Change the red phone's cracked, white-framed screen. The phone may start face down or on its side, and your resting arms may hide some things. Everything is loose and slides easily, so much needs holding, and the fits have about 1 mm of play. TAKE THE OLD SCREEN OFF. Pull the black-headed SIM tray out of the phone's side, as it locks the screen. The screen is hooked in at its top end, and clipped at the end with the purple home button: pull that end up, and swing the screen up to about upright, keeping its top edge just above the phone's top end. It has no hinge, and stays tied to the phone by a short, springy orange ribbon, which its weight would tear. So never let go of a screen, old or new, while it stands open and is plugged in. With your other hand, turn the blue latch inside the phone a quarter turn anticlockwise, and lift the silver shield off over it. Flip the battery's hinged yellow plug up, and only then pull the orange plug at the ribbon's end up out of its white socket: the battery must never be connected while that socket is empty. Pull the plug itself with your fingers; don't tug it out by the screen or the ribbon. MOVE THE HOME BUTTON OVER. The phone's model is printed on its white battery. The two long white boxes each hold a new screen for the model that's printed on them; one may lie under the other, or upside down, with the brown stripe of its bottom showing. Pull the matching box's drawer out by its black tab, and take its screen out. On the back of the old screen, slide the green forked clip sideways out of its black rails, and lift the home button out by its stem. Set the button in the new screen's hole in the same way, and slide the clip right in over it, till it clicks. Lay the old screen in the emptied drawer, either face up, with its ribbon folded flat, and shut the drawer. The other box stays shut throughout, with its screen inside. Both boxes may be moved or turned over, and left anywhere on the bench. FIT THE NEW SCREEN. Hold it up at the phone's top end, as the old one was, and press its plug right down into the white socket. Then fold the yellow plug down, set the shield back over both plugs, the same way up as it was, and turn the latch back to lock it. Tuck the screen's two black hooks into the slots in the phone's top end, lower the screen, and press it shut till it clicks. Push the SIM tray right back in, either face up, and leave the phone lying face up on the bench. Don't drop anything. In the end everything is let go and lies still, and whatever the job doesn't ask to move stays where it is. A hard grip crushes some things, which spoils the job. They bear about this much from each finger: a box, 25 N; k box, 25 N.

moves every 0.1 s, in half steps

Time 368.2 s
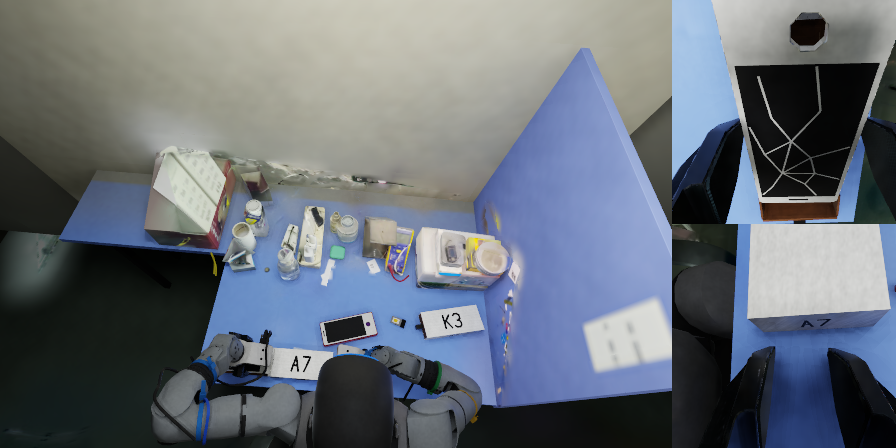C560 R503754278433574495512517598029e572713263 L444748285512599497488499401064e430672253

hold
hold
hold
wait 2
R492502504500498500500 L494508502500496504490
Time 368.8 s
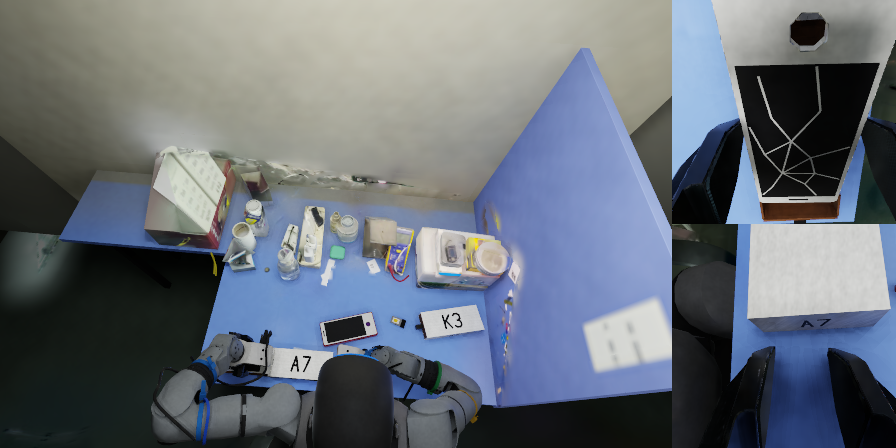C560 R503754278433574495512517598029e572713263 L444748285512599498488499401064e430672253

R484504509498496500500 L486514503502492510490
R488506509 L486514503502492510490
R490508506 L484510497500496508490
R490508508500498498500 L480506499
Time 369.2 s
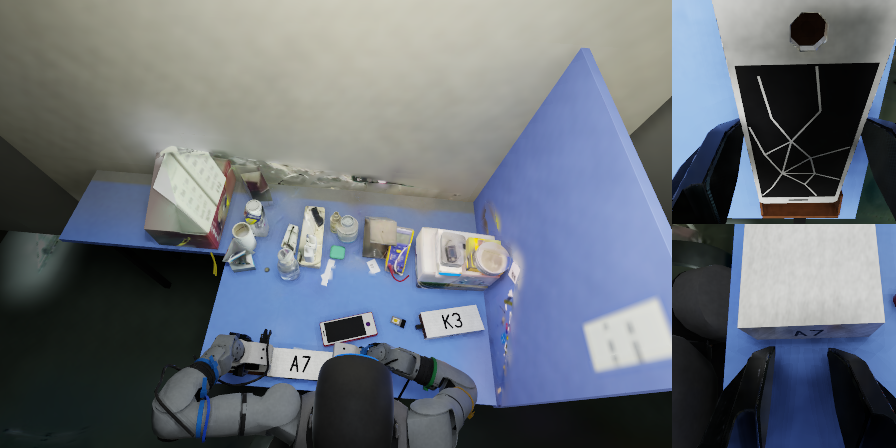C560 R501755279434574493510518598029e570714265 L442750286508600500491501400064e430672254

R488506511 L478504497
R494504506 L478504497498498504490
L482504497
L480504497
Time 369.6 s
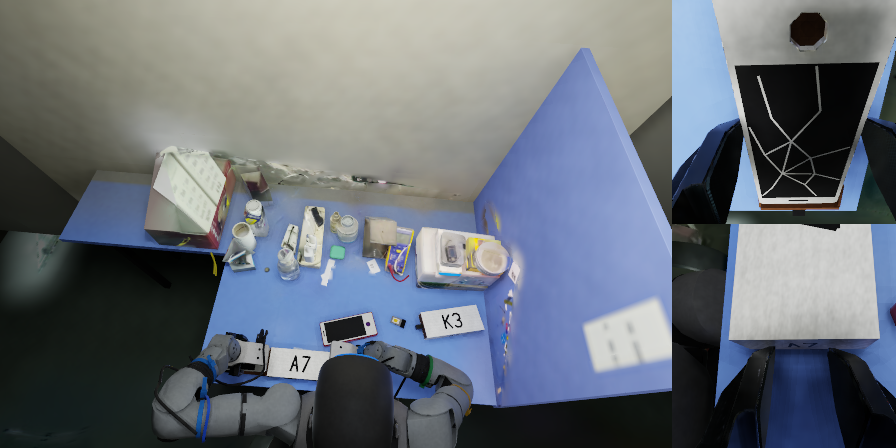C560 R499755280434574493509518598029e568714266 L439750286506600500491500400064e430672254

L484504497498500504490
L488508499504498508490
L492510500511496514490
L494512500513494517490
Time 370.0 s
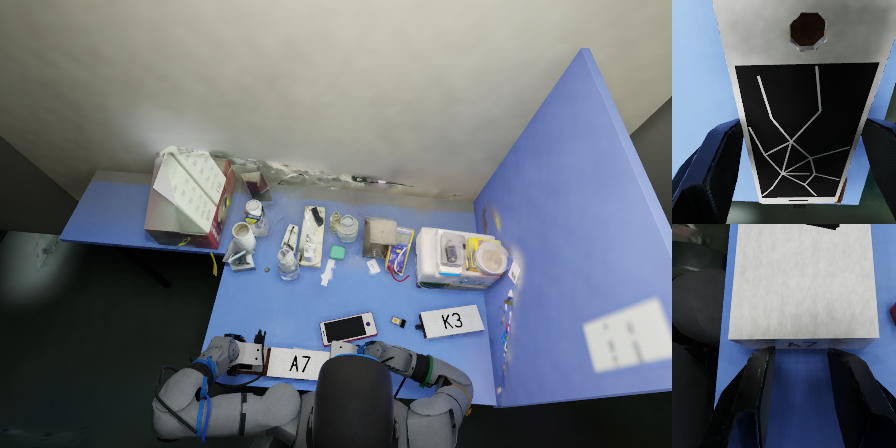C560 R499755280434575493509517598029e568714266 L437751287501600504492504400064e429672254

L498512498511496518490
L496510496509496516490
L496510496507498512490
L496510496507498512490
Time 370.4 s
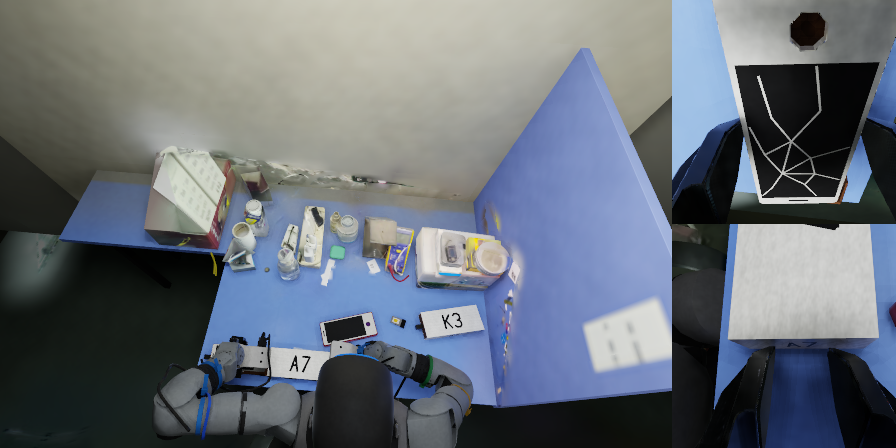C560 R499755280434575493509517598029e568714266 L437753287493599510493510401064e429673256

L498510496505498512490
L498508496505498512490
L496506496502498508490
L496504494
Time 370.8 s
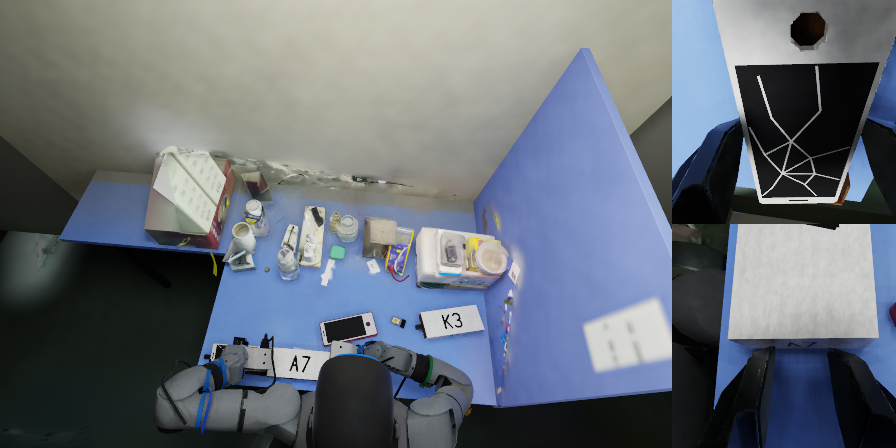C560 R499755280434575493509517598029e568714266 L437754287488598513493512401064e429673258

L498502490
L497502488498500502490
L497504486
L495504488498502502490
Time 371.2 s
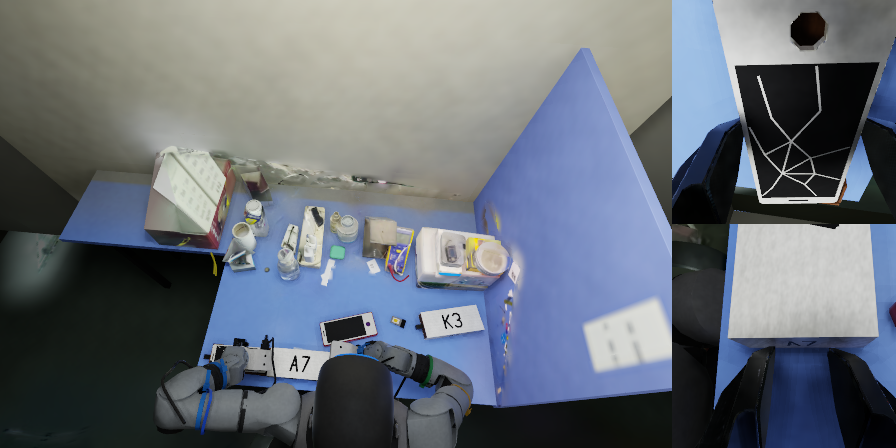C560 R499755280434575493509517598029e568714266 L437754286488598513492513401064e429673258

L498504490494502502490
L498504492488500503490
L498504492484500501490
L496502498486498503490
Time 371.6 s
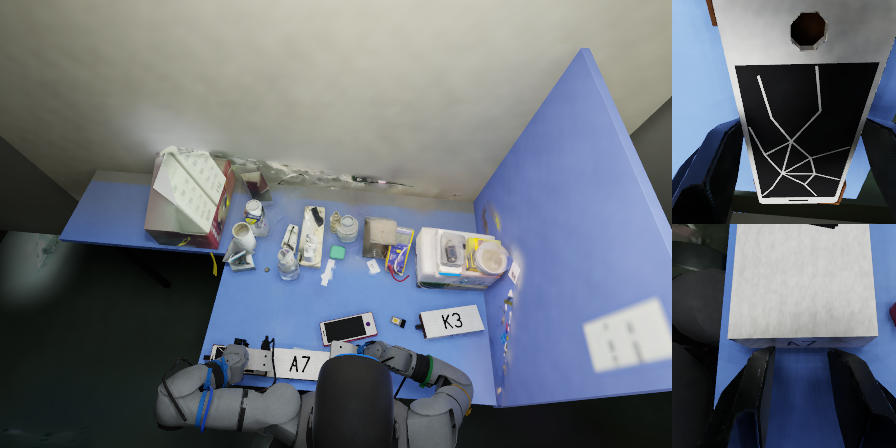C560 R499755280434575493509517598029e568714266 L437755286486599508490507401064e429674259

L498502500486498501490
L500502500486498501490
L498502498490498500490
hold
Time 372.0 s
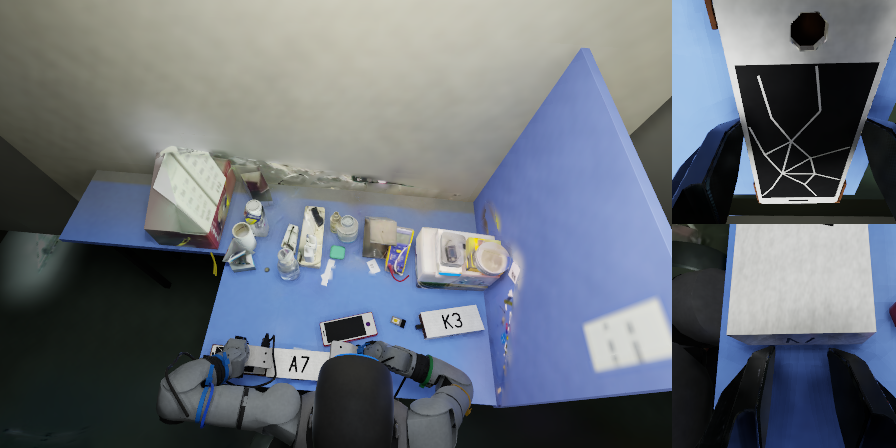C560 R499755280434575493509517598029e568714266 L436755286485599502491501400064e429674261

hold
hold
hold
hold
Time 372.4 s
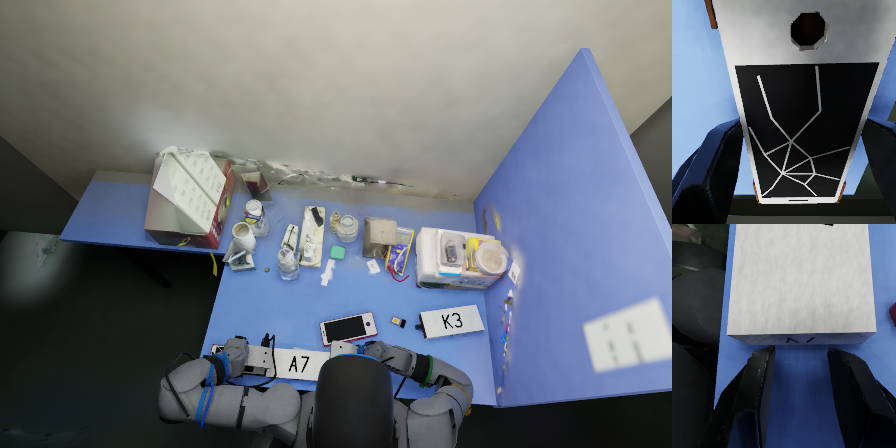C560 R499755280434575493509517598029e568714266 L436755286486599502491500400064e429674261

hold
hold
L500500500500500500514
hold
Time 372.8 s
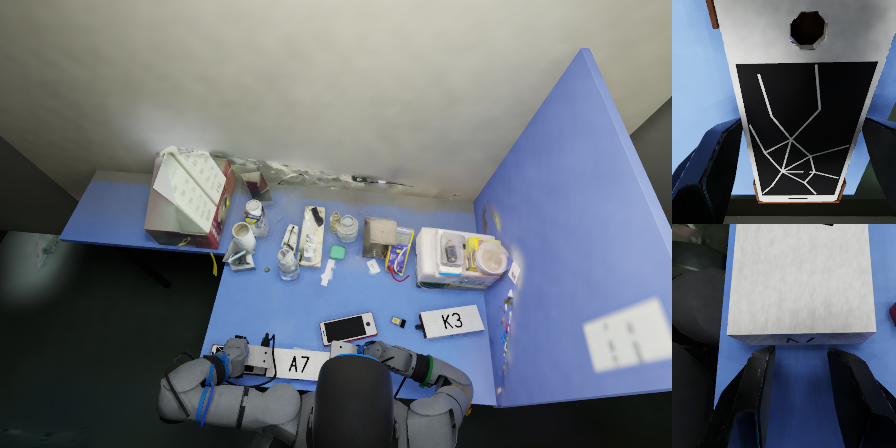C560 R499755280434575493509517598029e568714266 L436755286486599502491500400071e429674261

L500500500500500500496
L500500498500500500487
L500500500500500500492
hold
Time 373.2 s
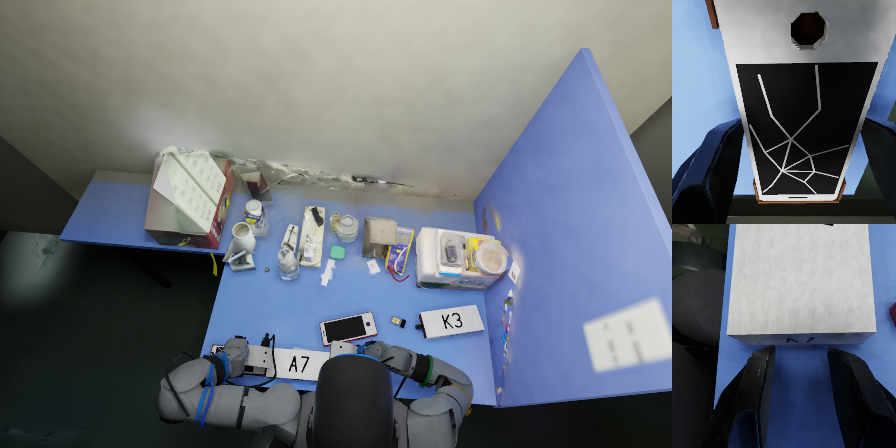C560 R499755280434575493509517598029e568714266 L436755286486599501491500400064e429674261

hold
hold
L500500500500500500518
L500500500500500500518
L500500500500500500511
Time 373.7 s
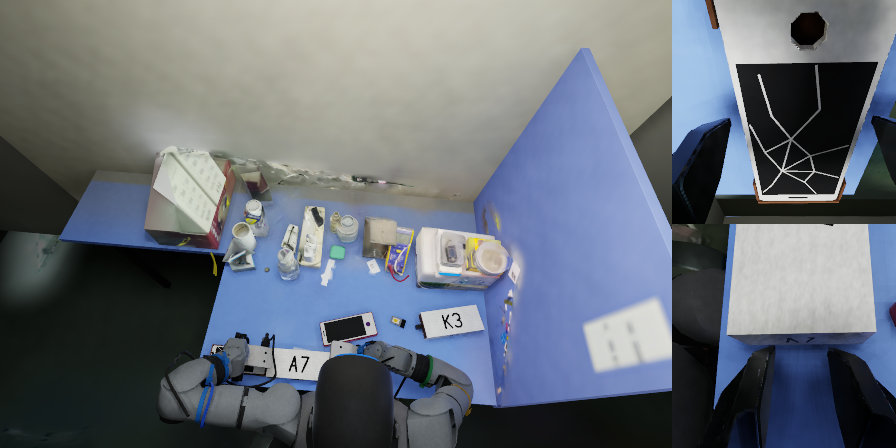C560 R499755280434575493509517598029e568714266 L436755286486599501491500400081e429674261

hold
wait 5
L500472500
L500446500
L472450505502502492500
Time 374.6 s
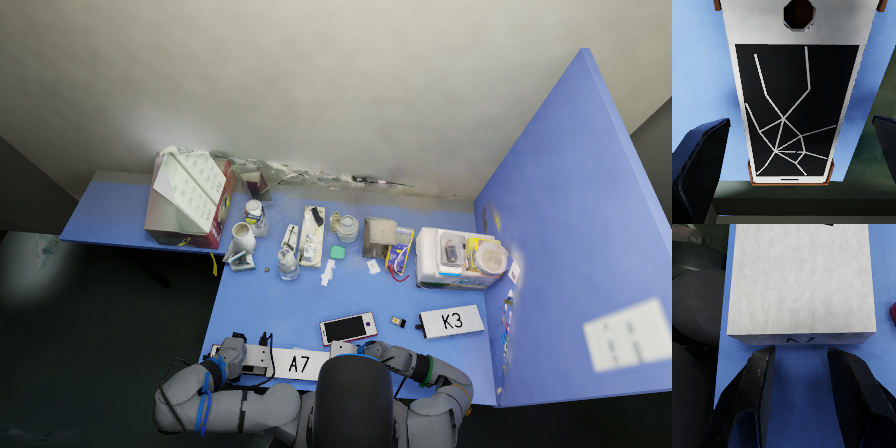C560 R499755280434575493509517598029e568714266 L436750285487599500494499400081e429673256

L446472509501506484500
L444488509499504484500
L442496509499504482460
L442502509499502482460
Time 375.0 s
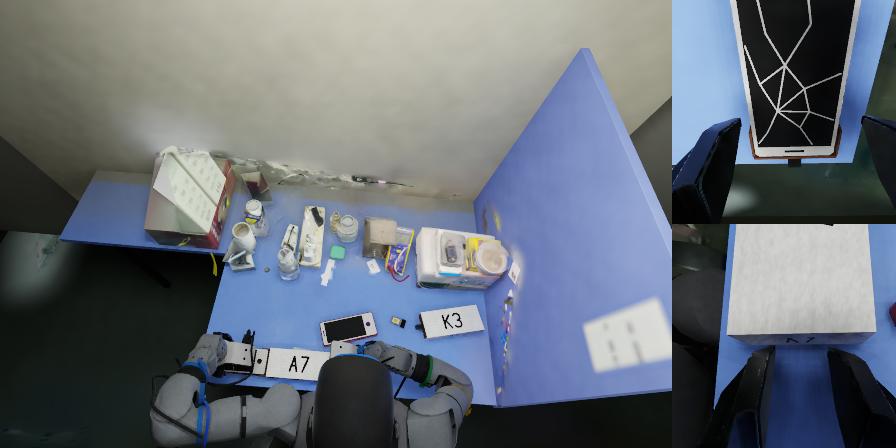C560 R499755280434575493509517598029e568714266 L426748286496600499491499400059e430672252

L436504507499498482462
L458502502499498488482
L464500500500498490493
L468502500500498490500
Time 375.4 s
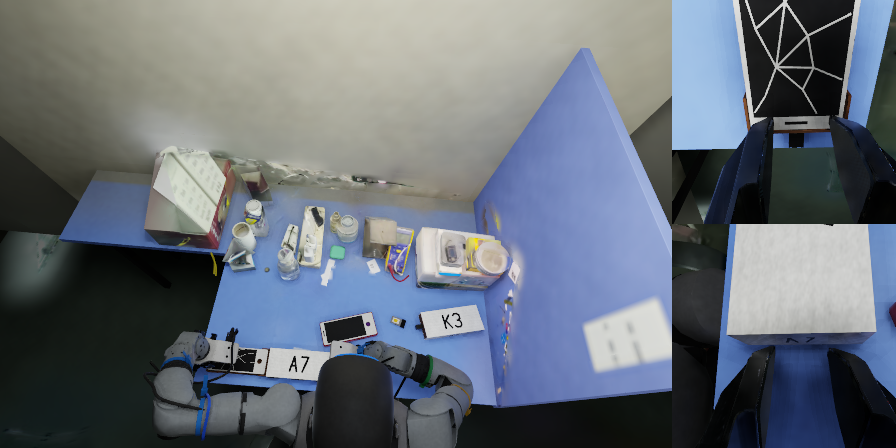C560 R499755280434575493509517598029e568714266 L419749287504600498490499401031e429673256

L466502502500498490500
L468502500502496492500
L472500499502496494500
L476500499
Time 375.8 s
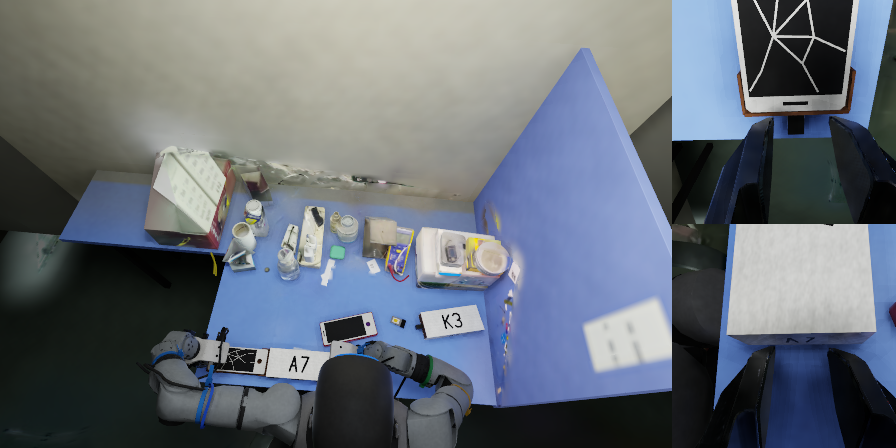C560 R499755280434575493509517598029e568714266 L415749287509600498490499401031e429675261

L478498501502496496500
L478500499500496496500
L476500499
L482498501
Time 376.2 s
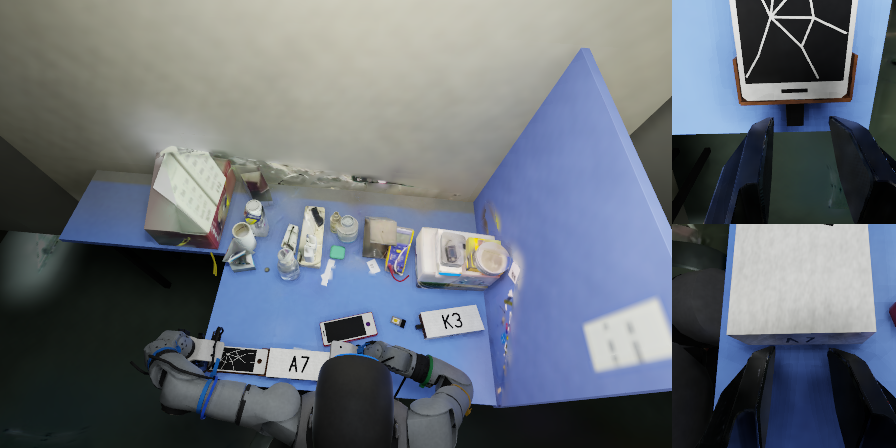C560 R499755280434575493509517598029e568714266 L412750287512599497490498401031e430677265

L486496501
L490496498
L492498498
L492498498
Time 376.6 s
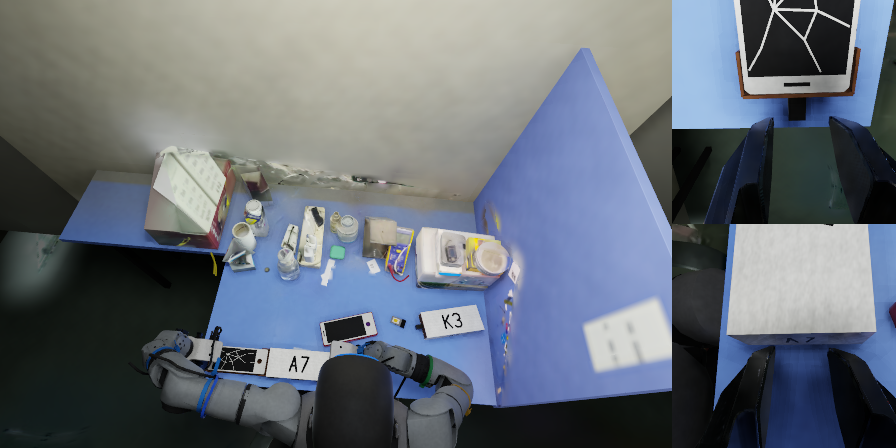C560 R499755280434575493509517598029e568714266 L412750287512599498491499400031e430677265

L492498496
L494498496
L498500498
hold
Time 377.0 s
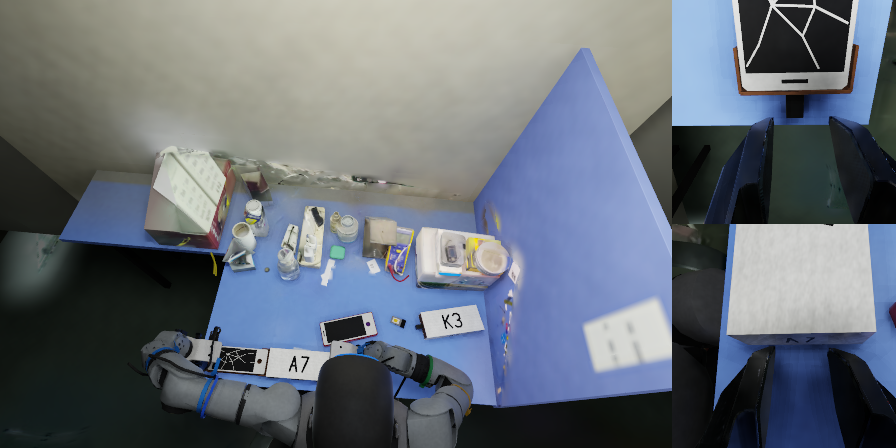C560 R499755280434575493509517598029e568714266 L411750287512599498491499400031e430678265

hold
hold
L496526502502500500500
L494550506
L528544507502502490500
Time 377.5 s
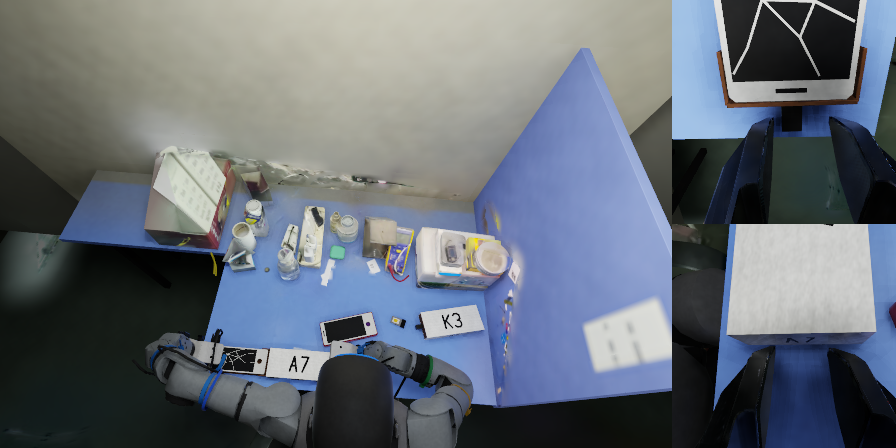C560 R499755280434575493509517598029e568714266 L412755287512599496491498400031e430680268

L558518507503500482500
L564504501501498480500
L574506491497502476500
L582504490497502474500
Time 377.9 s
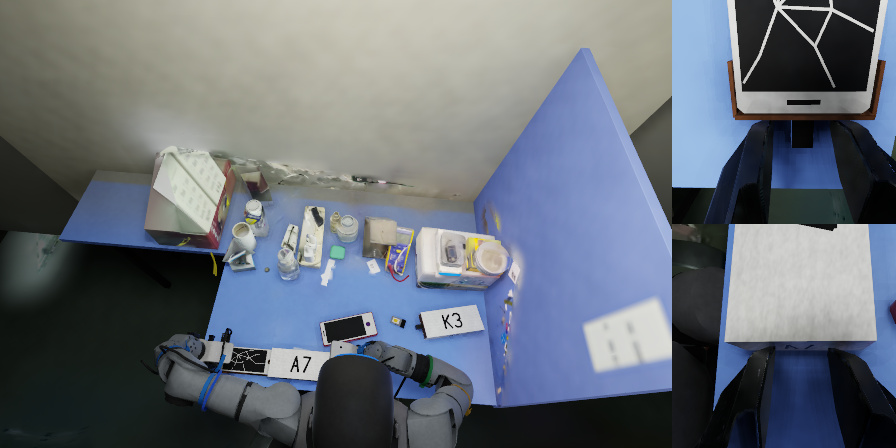C560 R500756280434575493510517598029e568714266 L421757287523597498492500400031e430680268

L582500494499502474500
L586500494497504474500
L590500494497504474500
L584498496499504474500
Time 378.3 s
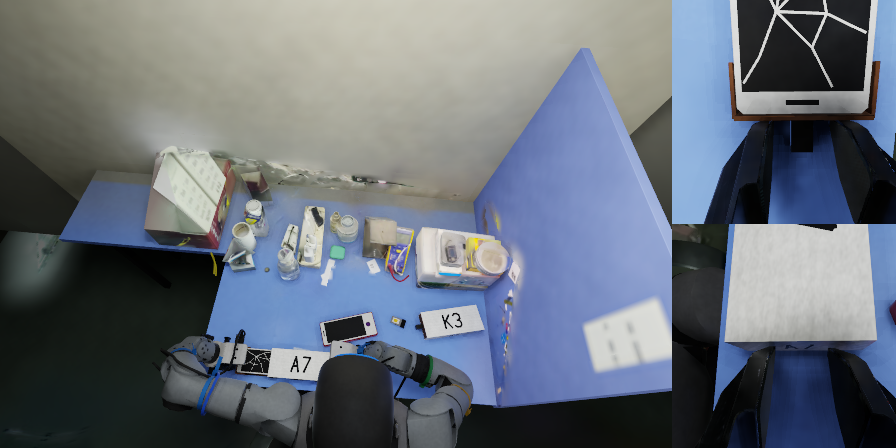C560 R500756280434575493509517598029e568714266 L435757285536593496492499400031e430678266

L584498496499502474500
L578496498499502476500
L576496498499502478500
L564496501501502482500
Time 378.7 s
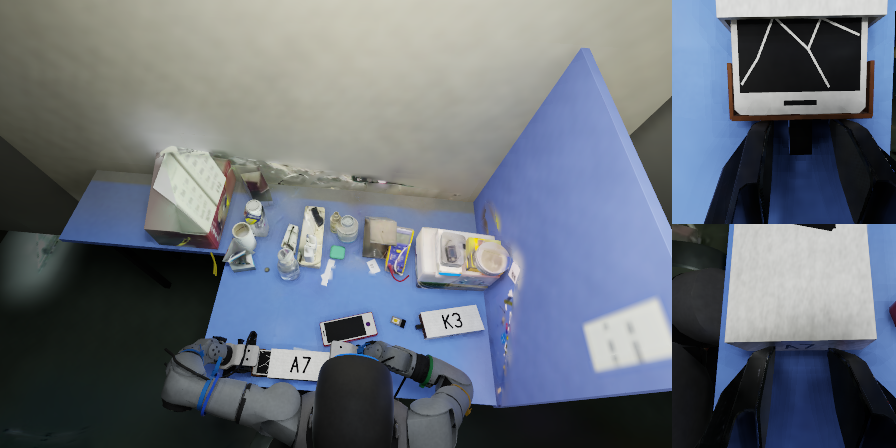C560 R500756280434575493509517598029e568714266 L445757284546589495492499400031e430678266

L554496503501502486500
L546496504502502490500
L540496504502502492500
L532496504502502494500
